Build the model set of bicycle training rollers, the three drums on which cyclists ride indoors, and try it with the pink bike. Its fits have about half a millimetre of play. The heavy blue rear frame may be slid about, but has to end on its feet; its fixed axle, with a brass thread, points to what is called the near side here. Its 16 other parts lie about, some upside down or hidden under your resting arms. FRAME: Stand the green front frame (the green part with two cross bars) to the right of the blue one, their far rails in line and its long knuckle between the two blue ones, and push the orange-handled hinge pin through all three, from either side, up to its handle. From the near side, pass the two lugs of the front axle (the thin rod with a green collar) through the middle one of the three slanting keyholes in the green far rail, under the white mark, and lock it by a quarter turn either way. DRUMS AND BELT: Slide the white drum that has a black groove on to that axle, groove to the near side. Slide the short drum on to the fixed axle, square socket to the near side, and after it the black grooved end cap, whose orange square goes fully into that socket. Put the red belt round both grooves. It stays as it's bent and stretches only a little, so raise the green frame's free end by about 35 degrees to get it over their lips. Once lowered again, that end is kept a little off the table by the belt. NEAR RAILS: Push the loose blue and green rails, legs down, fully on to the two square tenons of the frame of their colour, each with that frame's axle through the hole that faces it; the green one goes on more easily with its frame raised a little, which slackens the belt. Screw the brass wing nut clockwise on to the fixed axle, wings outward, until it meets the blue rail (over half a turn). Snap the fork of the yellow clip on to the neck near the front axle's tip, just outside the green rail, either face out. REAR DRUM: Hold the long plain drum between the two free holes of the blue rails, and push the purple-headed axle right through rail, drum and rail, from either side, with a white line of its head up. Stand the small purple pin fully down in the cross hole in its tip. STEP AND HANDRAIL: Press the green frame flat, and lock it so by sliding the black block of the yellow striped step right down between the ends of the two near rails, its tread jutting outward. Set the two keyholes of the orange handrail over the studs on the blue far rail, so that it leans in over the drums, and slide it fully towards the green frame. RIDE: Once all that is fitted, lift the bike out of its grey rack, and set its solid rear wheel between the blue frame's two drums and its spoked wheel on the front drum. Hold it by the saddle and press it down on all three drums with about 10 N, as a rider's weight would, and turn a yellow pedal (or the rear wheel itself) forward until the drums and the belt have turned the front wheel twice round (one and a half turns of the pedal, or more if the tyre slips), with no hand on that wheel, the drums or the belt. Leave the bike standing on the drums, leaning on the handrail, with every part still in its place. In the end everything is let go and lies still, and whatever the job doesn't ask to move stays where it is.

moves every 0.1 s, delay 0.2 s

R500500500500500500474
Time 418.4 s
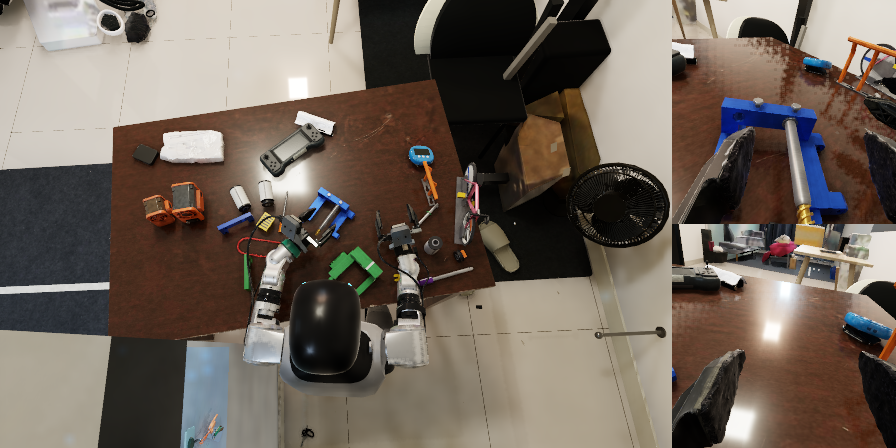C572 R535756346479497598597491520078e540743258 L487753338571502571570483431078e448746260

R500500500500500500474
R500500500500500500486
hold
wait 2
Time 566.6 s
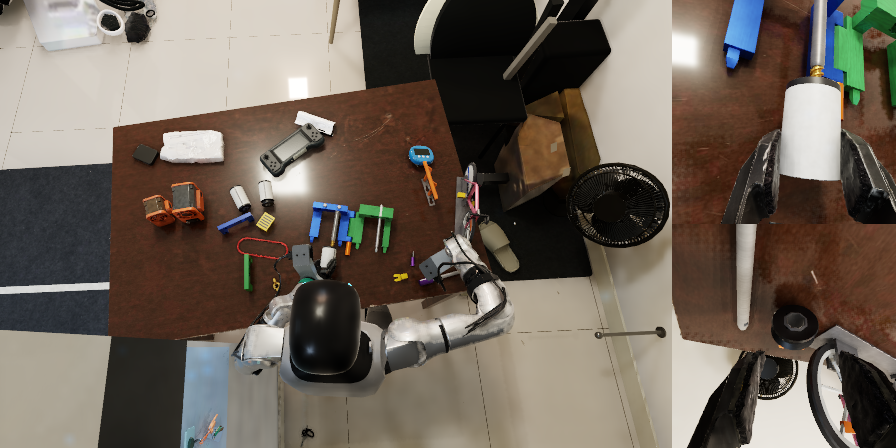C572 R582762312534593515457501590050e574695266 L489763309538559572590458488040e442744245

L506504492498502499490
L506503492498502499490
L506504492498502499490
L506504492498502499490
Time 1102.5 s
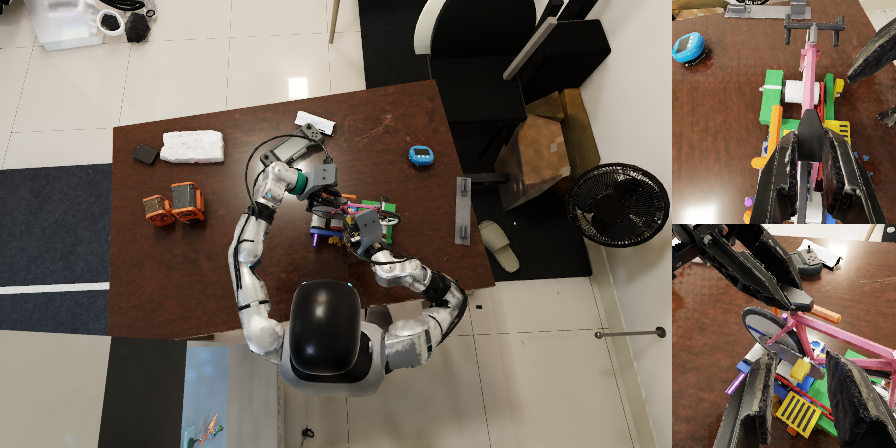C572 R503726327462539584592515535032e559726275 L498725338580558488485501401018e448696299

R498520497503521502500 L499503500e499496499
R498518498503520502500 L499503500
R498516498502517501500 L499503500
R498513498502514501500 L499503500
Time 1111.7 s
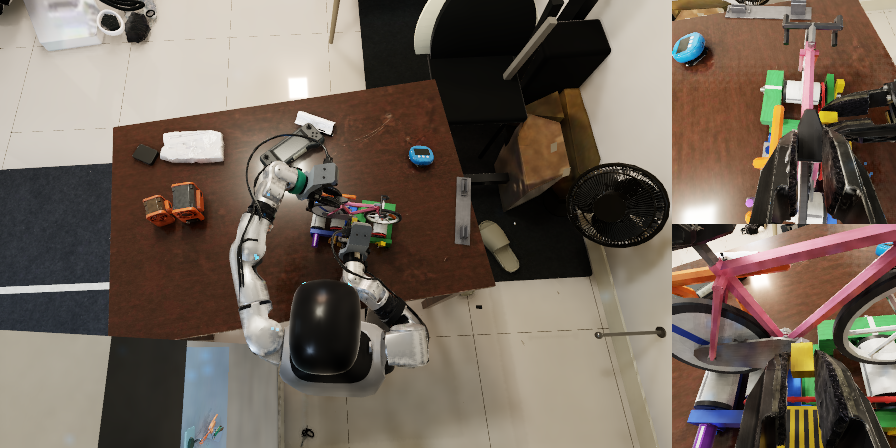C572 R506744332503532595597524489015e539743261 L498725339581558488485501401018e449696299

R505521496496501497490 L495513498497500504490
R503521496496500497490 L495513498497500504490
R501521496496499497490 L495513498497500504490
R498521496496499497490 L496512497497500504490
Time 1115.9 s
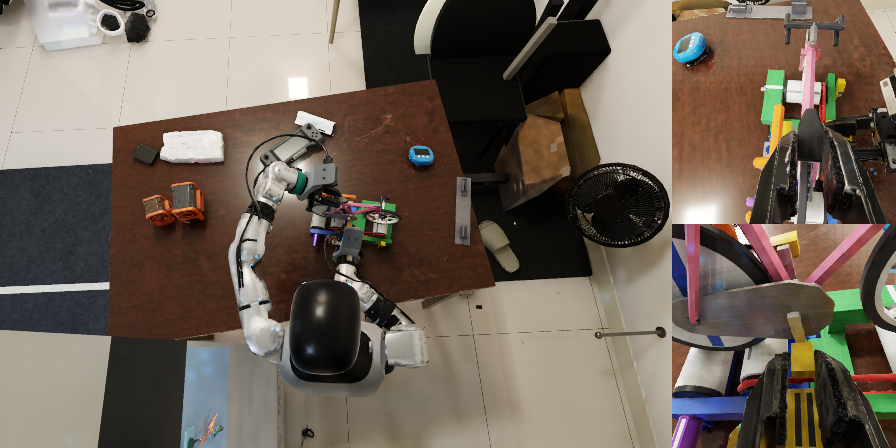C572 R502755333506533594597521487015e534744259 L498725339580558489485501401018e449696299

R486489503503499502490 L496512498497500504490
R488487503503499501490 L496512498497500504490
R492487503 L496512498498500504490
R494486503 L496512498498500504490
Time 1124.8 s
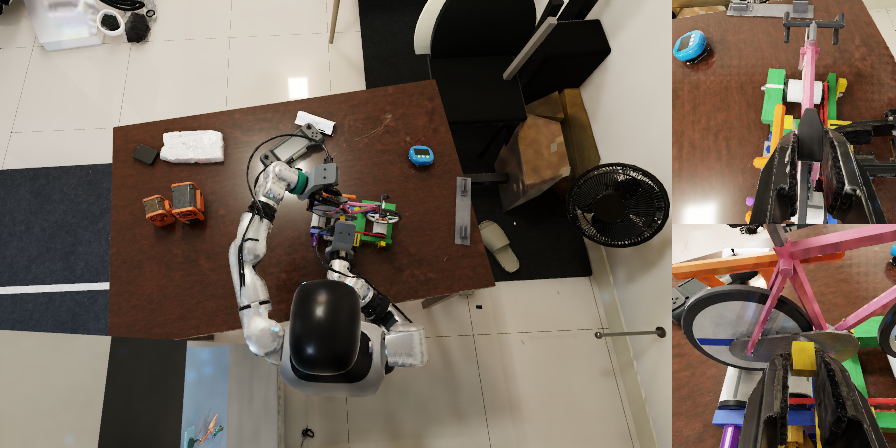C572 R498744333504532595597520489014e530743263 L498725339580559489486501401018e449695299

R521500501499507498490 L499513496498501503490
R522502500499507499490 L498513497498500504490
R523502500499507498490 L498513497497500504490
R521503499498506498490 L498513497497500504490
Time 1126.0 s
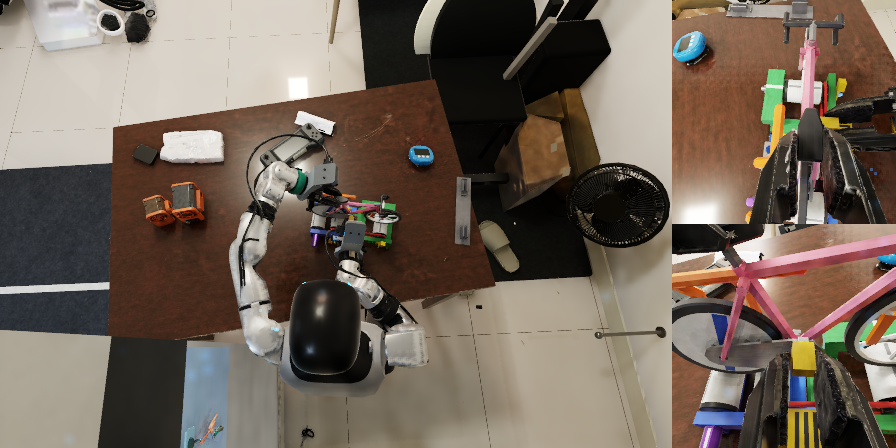C572 R504743333504532595597520489014e534743262 L498725339580558489485501401018e450695299

R511504499498504499490 L497512498497500504490
R511504499498504498490 L498513497498500504490
R510504499499504498490 L498513497498500504490
R511504499499504498490 L498513497498500504490
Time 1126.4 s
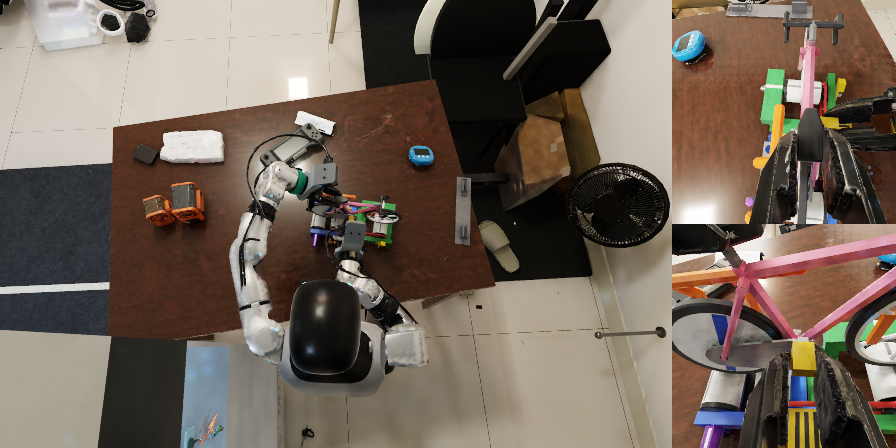C572 R504743333504532595597520489014e535743262 L498725339580558489485501401018e450695299

R512504500499504498490 L498513498498500504490
R511504500498504499490 L498513498498500504490
R511504500498504499490 L497512498498500504490
R511504500499504498490 L498513497498500504490
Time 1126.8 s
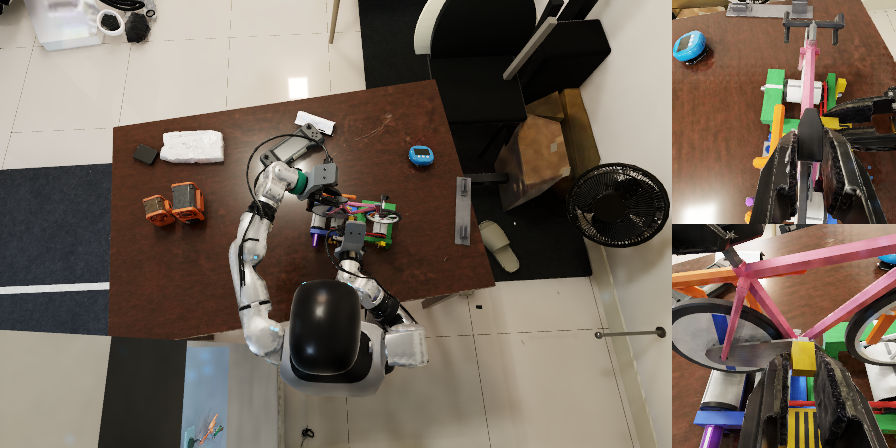C572 R504743333504532595597520489014e535743261 L498725339580558489486501401018e449695299

R510504499499504498490 L498513497497500504490
R516507499498505498490 L498513498498500504490
R521511499498505497490 L497512498498500504490
R526516497496506497490 L498513498497500504490
R529521496495507495490 L498513497497500504490
R527523496494507495490 L497513498498500504490
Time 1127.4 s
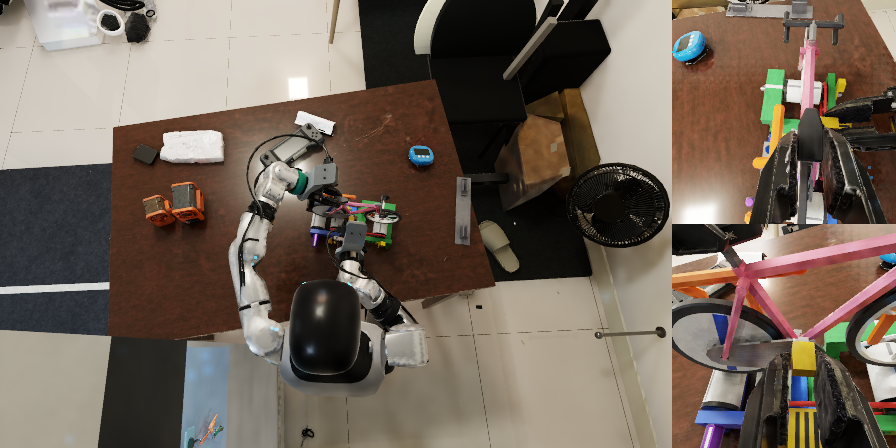C572 R504743332502531595597521491014e535743261 L498725339580558489485501401018e449695299

R524523496495506495490 L498513497498500503490
R521524496494505495490 L498512498498500503490
R518525495494504495490 L498512498498500503490
R514525495494503495490 L497512498498500504490
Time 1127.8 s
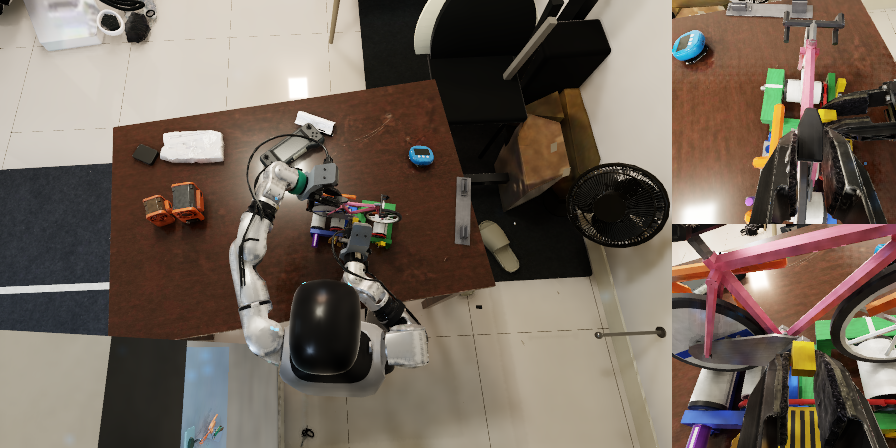C572 R507746332503531595597522489014e538743259 L498725339580559489486501401018e450695299

R512525495495502496490 L498512497497500504490
R510524495495502496490 L499513497497501504490
R508524495495502496490 L498512497498500504490
R505523495495502496490 L497512497498500503490
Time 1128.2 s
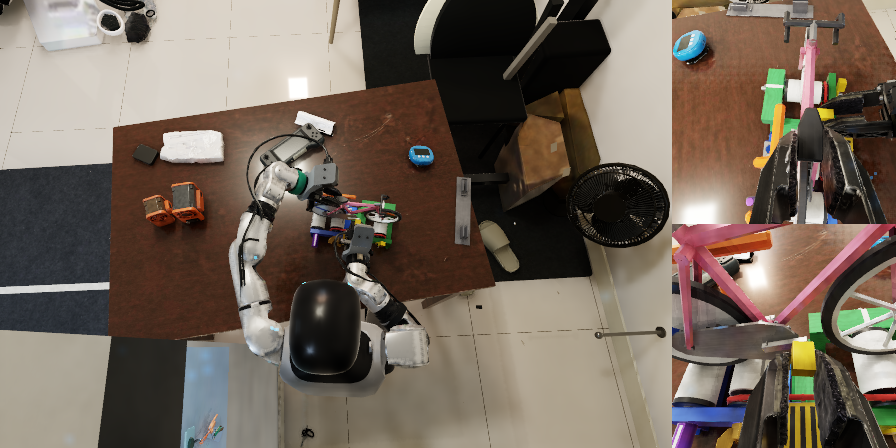C572 R508749332504532595597522489014e539743257 L498725339580559489486501401018e449695299

R504522495495501497490 L499513497498501503490
R501521496495501497490 L498512498498500503490
R499519496496500497490 L498512498498500504490
R497519496496500497490 L499512497498501504490
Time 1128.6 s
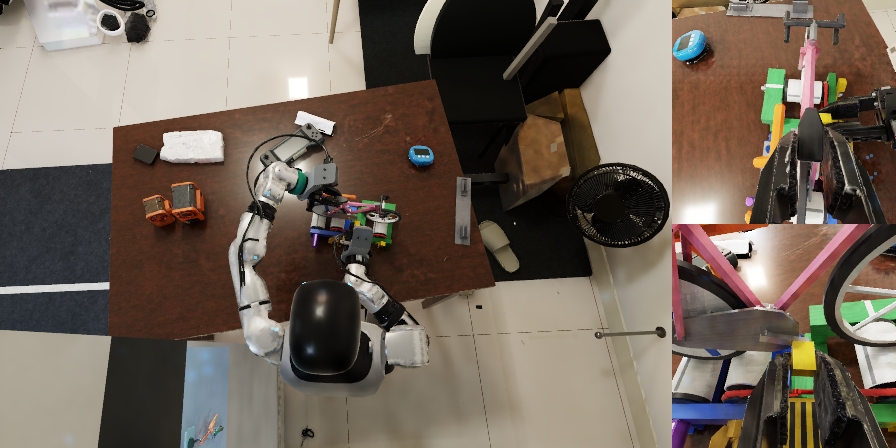C572 R508752332504532595597522489014e538744257 L498725339580558489486501401018e449695299

R496517495496500498490 L497512498498500504490
R494515496497499498490 L498512497498500504490
R493513496497499498490 L499512497498500504490
R494512497497499498490 L498512498498500504490
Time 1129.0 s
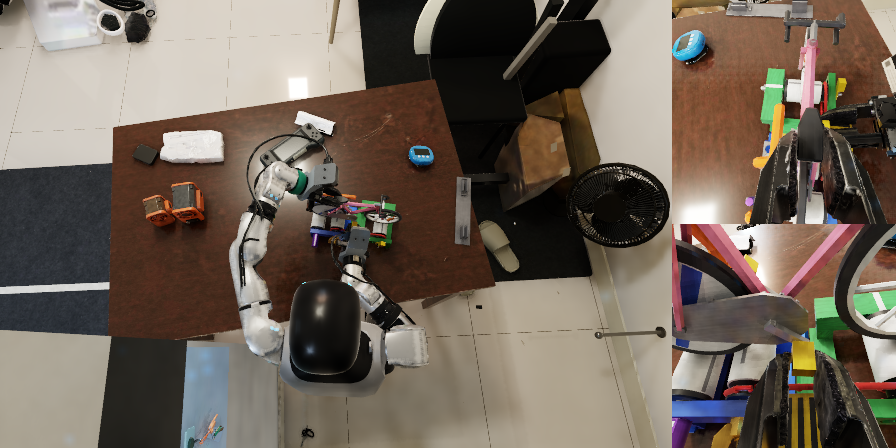C572 R506754332504531595597522488014e537744257 L498725339580559489485501401018e450695299

R495508498498500498490 L498512498498500503490
R495505499 L498512498498500503490
R496504499498501498490 L499512497498501503490
R496503500499502498490 L498512498498500503490
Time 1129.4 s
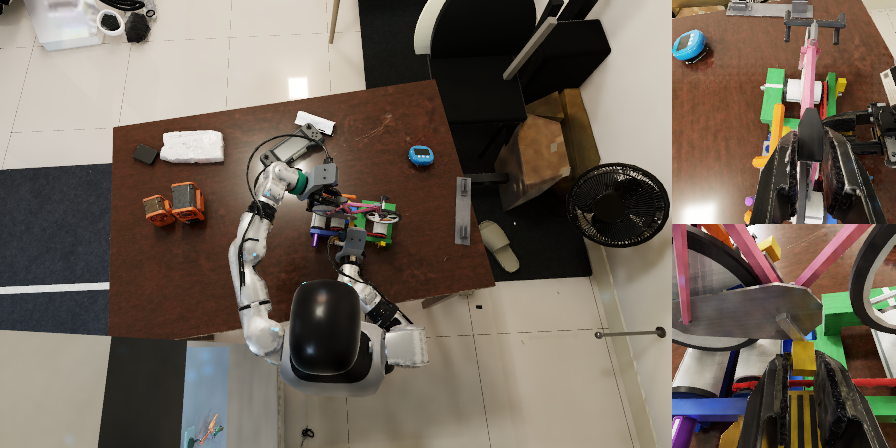C572 R504755333505532595597521488014e535744257 L498725339580559489486501401018e449695299

R498503500 L498512498497500504490
R499503499 L499512497497500504490
R502502499 L498512498498500504490
R502502499 L499512497498500503490
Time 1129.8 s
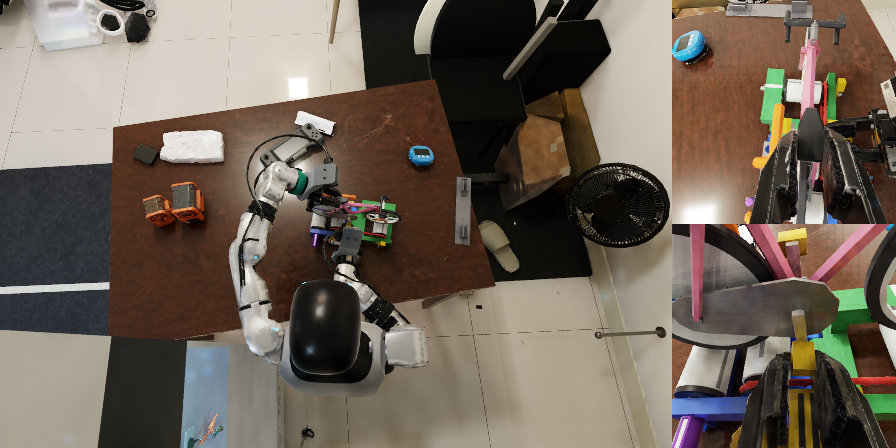C572 R502755333506532594597521487014e533744258 L498725339580559488485501401018e449695299

R502503499 L498512498498500503490
R502503499 L498512498498500503490
R502502499 L497512499498500504490
R503502499 L498512498498500504490
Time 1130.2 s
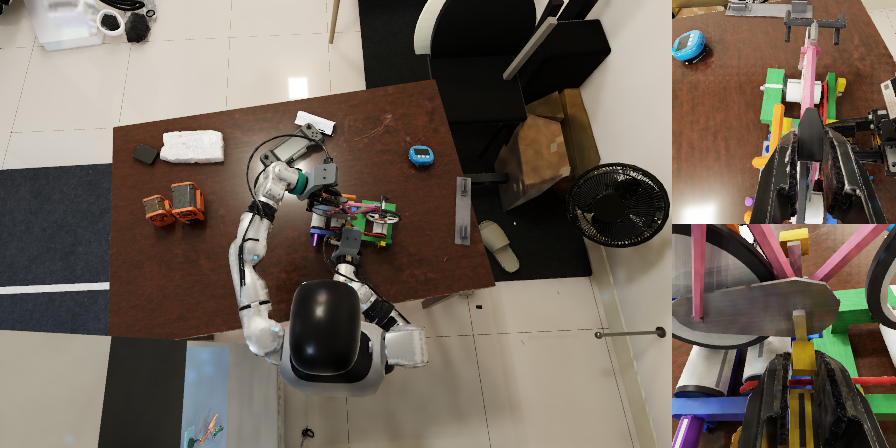C572 R502755333506532595597521487014e533744258 L498725339580559489485501401018e450695299

R503502499 L498512498498500504490
R502503499 L499512497498500503490
R502503499 L498512498498500503490
R503502499 L498512498498500503490
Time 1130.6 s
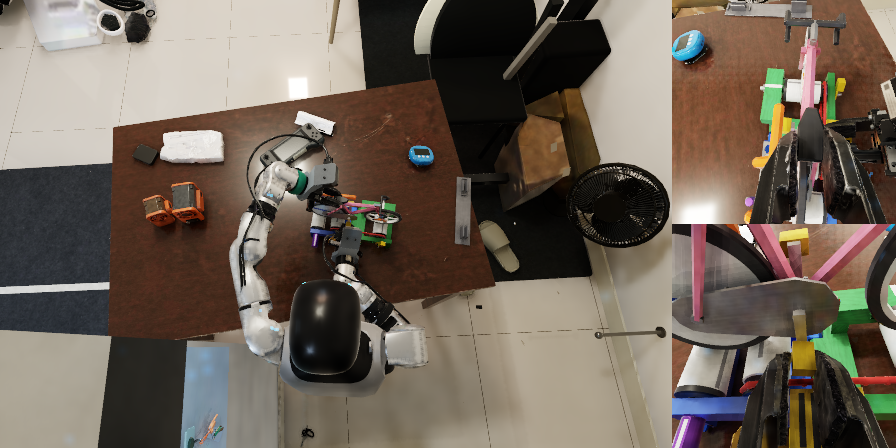C572 R502755333506532595597521487014e533744258 L498725339580559488485501401018e450695299

R502502499 L498512499498499504490
R502503499 L498512498498500504490
R503503499 L499509499498500503490
R503502499 L499505500499500502490
R502502499 L499502500500500501490
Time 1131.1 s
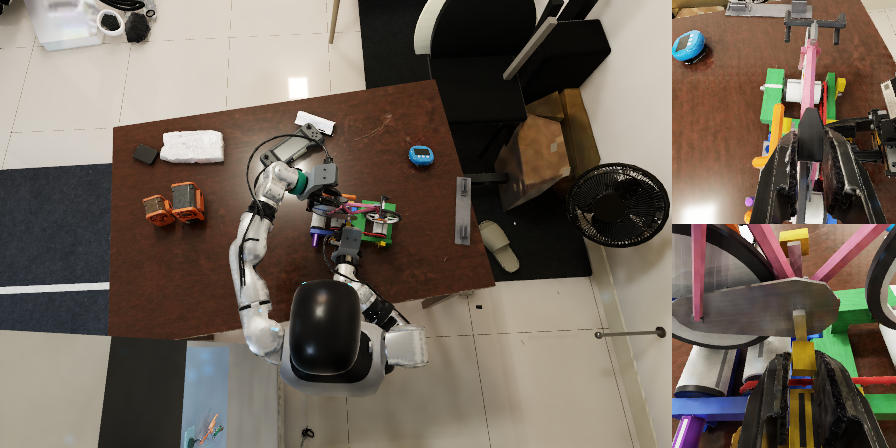C572 R502755333506532595597521487014e533744258 L498725339580559488485501401018e450695299

R502503499 L501499500500500500490
R502503499 L501498501501500500490
R503502499 L500497501
R502502499 L501497501
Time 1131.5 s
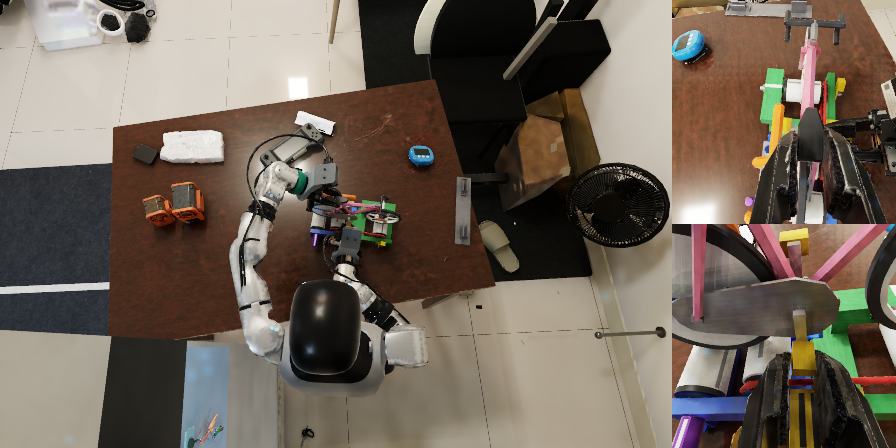C572 R502755333506532595597521487014e533744258 L498725339580559488485500401018e450695300

R502503499 L501497501
R503503499 L500497501
R503503499 L501497501501500499490
R502502499 L501497501
R502503499 L501497501
R503503499 L500497501
R503503499 L500497501
R502503499 L500497501
R503503499 L500497501
R503503499 L500497501
R502503499 L500497501
R502503499 L500497501
R503503499 L500497501
R503503499 L500497501
R503502499 L500497501
R503503499 L500497501
R503503499 L500497501
R503503499 L500497501
